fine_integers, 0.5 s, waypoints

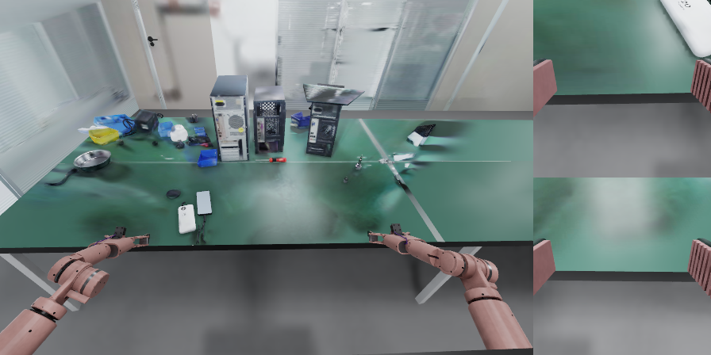R 578 -457 123, 75 -1 -66, 0 -100 1, 81. L 584 453 129, 75 2 -66, -1 -100 -5, 81. Base. Head 0 39. Camera 57 -1 846, 76 -3 -64, -3 -100 1
57750,-45653,12256,28555,40,12865,8087,58363,45281,12935,-28293,444,-12758,8089,0,0,0,0,6847

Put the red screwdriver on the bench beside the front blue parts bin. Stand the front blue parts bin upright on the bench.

57713,-45668,12220,28561,40,12843,8087,58363,45281,12935,-28282,443,-12784,8089,2529,18,41,0,6847
